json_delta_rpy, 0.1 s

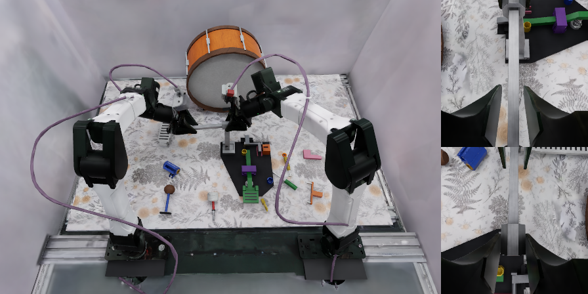R 378 12 159, 2 86 -51, 100 -2 0, 28. L 382 129 139, -1 -92 -39, -100 1 -1, 28. Camera -126 23 853, 51 2 -86, 0 -100 -2

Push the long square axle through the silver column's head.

{"right": {"grip": 0.00}, "left": {"grip": 0.32}}
